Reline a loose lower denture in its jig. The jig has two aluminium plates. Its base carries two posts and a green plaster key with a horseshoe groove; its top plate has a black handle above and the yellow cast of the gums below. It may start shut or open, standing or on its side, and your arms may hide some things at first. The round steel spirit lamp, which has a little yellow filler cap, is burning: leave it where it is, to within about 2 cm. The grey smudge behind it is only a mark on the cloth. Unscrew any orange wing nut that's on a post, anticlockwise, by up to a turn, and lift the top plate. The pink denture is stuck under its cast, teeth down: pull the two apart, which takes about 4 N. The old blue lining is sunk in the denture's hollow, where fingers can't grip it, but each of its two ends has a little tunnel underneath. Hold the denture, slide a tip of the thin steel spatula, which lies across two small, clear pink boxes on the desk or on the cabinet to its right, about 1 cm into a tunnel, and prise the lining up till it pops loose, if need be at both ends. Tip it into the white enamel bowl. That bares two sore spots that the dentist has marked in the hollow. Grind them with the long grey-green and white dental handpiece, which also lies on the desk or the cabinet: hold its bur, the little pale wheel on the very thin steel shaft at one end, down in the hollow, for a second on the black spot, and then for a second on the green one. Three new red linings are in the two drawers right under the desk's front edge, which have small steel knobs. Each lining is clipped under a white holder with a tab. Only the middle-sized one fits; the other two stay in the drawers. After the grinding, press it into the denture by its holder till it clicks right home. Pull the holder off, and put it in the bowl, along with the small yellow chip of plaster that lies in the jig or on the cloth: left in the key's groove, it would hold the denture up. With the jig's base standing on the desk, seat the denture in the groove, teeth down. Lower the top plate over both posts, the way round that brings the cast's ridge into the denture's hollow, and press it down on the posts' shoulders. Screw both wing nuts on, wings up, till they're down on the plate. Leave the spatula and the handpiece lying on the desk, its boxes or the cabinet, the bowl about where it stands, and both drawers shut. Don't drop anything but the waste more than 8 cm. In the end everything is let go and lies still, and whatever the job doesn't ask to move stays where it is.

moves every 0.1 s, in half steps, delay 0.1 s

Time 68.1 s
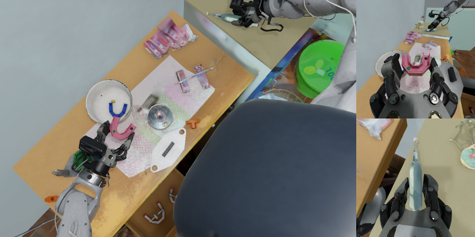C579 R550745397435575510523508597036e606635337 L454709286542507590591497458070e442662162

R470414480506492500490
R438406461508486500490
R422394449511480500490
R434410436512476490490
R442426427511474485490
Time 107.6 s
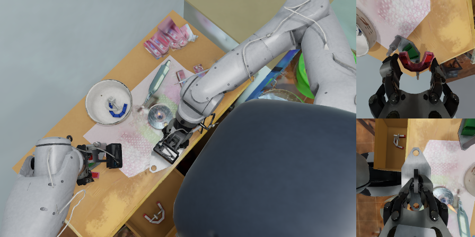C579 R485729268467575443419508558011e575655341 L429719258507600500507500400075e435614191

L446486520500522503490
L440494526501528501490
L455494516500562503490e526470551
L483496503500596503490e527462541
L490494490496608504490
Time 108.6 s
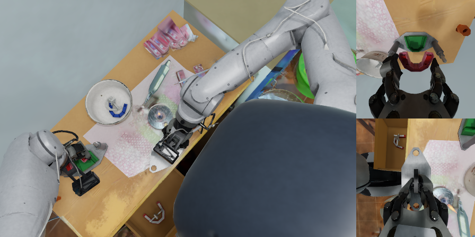C579 R485729268467575443419508558011e575655341 L418723261503600496420500440075e441609206

L499540501
L499522501
L497516500
L494516503
L497518503
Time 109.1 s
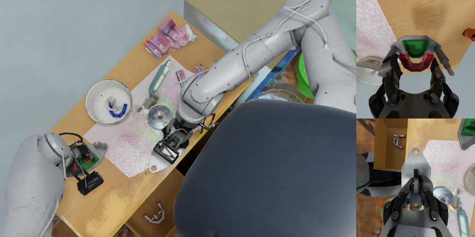C579 R485729268467575443419508558011e575655341 L418731261503600495420500440075e441615208

L499516501
L499512501e496516496
L497510503
L499510504
L497510503
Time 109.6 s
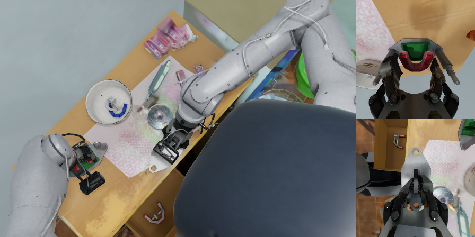C579 R485729268467575443419508558011e575655341 L418736261503600495420499440075e440619208

L497506503
L497500503
L499498504
L499498504
L497498503
L497496503
L497496503
L497498503
hold
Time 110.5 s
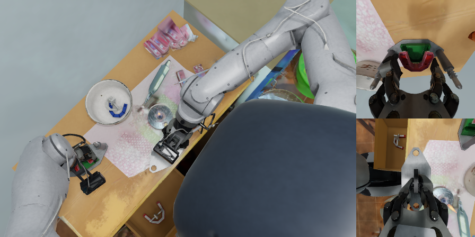C579 R485728268467575443419508558011e575655341 L418737261503600495420499440075e440620208

hold
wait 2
L501512501
L501526501503500500490
L503528500
L503520497
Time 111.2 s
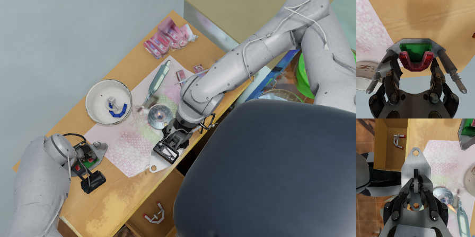C579 R485728268467575443419508558011e575655341 L418739262502600497420500440075e440622209

L501514499
L501514499
L501510499499500499514
L501506499499500499509
L501502499500500500507
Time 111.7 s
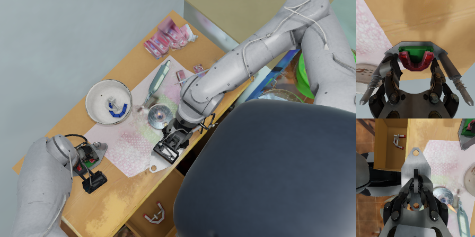C579 R485728268467575443419508558011e575655341 L418742262503600497420500440079e440624209

L503502497
L503502497
hold
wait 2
L500472497
L500444497
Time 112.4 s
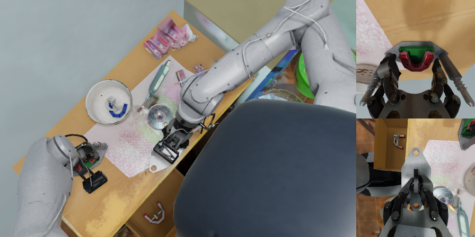C579 R485728268467575443419508558011e575655341 L418742262503600497420500440083e440623209

L497424503
L500430506
L500440506
L500452503
L500472503
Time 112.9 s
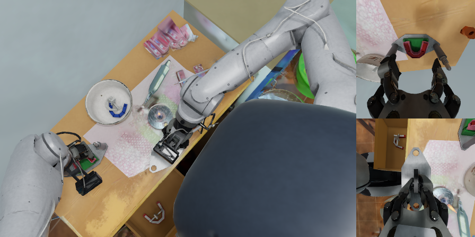C579 R485728268467575443419508558011e575655341 L418726262503600496420500440083e440612205

L503478500501498499500
L507478495501496499500
L506476497
L506480500503498500500
L504484501
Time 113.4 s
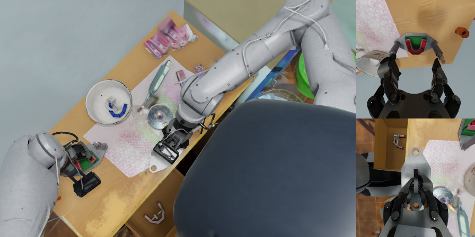C579 R485728268467575443419508558011e575655341 L419720261503600497422501438083e440607203

L503486500
L504486498501498501500
L504486498
L504488501
L501494501
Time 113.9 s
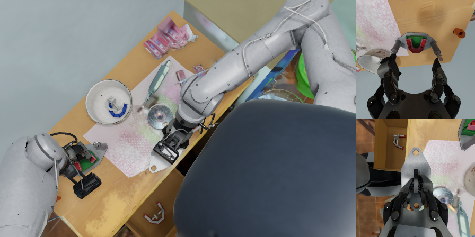C579 R485728268467575443419508558011e575655341 L419718260502600498422501437083e440605201

Le495504493
hold
L504500501
hold
hold
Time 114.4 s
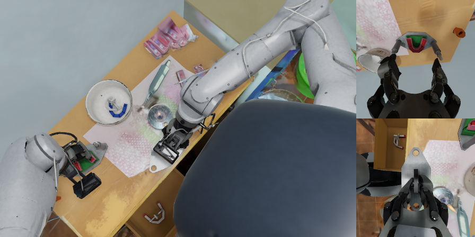C579 R485728268467575443419508558011e575655341 L420717260503600498422501437083e439605199

hold
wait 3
R476490505500502500491 L519508482507486498489
R451478509500506500491 L537514463513474498489
R434470512501508501491 L551516451514472497484
R434472510501506501491 L551514454515472498490
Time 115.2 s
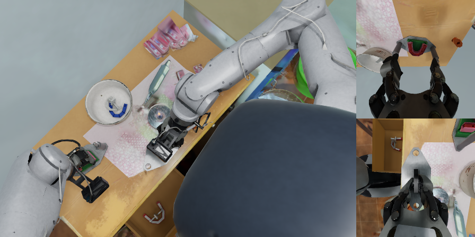C579 R480726270466575444421509560011e572654341 L424719256502600504431505428072e438605192

R434472507501506501491 L551516454517472497485
R432472503501506501491 L552516456515472495490
R433472498501506501491 L553516454514472497486
R436474495500506500491 L553518454515472498490
R435474491500506500491e451512482 L553520451515472495486
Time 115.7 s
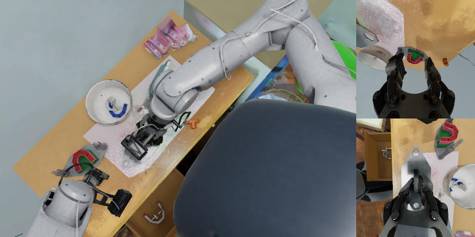C579 R464720271463576446425509565011e560654339 L435723245499598519452517414050e435608172

R434476488501506501491e451514479 L555520450515472495490
R434478480499508501491 L552520450514470497486
R435482476500508500491 L556522448513470495490
R435482473500506500491 L555522450515470495486
R437482468500504500491 L553520448515472495490e523548426
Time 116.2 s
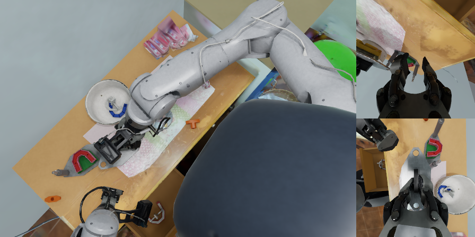C579 R446714268459576450430509571011e546656333 L448727233493594535478532408027e437619151

R439488468500506500491 L553522446514472494486
R441490467500506503491 L555522450514472494490
R443494464501506501491 L553522448512472492489
R442494463500506500491 L553522448515472492493
R442494460500506500491e452516452 L553522446515474492490
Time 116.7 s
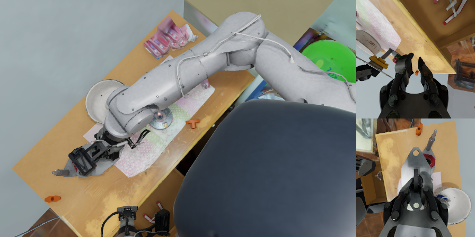C579 R433713262456576453434508575011e535656326 L458731223487588545500545411008e443627137

R442494460500506500491e453516448 L556524443515474490495
R444496454499506501491 L555524444515472490500
R443498455499506501491 L553526443514472491500
R465498470 L556524443514476488500e520520478
R488498486 L556526440514476488500e518520484
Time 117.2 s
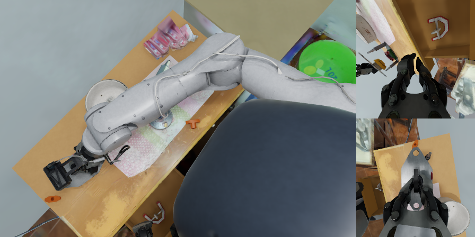C579 R419712253453576455439508578011e524658315 L471735210480580557526560424000e449633129

L552526441517476488500
L553528443517478488500
L550528446515480487500
L552530450515482487500
L545530457515482490500
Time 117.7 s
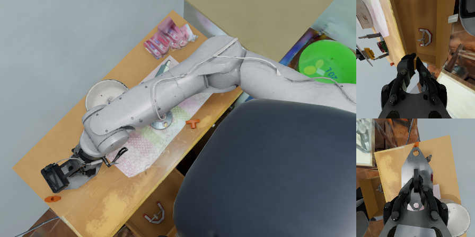C579 R419712253453576455439508579011e523658313 L482740198474571566547569445000e451642130

L544532464515482490500
L544536470518482487500
L544538473519482485500e530564500
L536540479517484488500e535554494
L529538483515486490500
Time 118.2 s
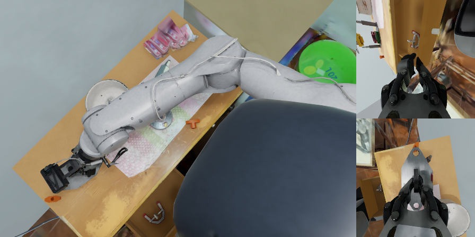C579 R419712252453576455439508578011e523658313 L490746192470562572561571464000e454655133

L522532493512490492500
L507530487507488495500
L507530493508488494500
L507532495510488493500
L510538498511486491500
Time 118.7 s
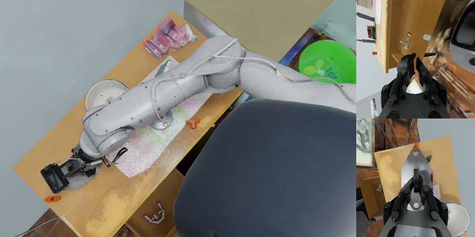C579 R419712252453576455439508578011e523658313 L494754192468556577569569478000e469660122

L509540503511486491500
L506534500508490494500
L504528498507492495500
L504526501507492495500
L504522501505492494500
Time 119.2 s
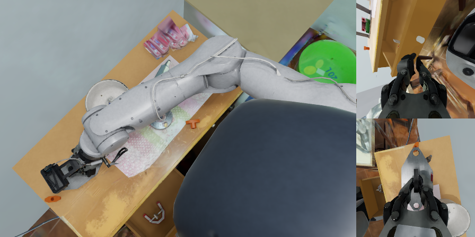C579 R419712252453576455439508578011e523658313 L496761193465550579574566491000e484664118

L503518500504494496500
L503516500504496498500
L503514500504496498500e537506496
L503514500503496497500e538504494
L501516499503494497500
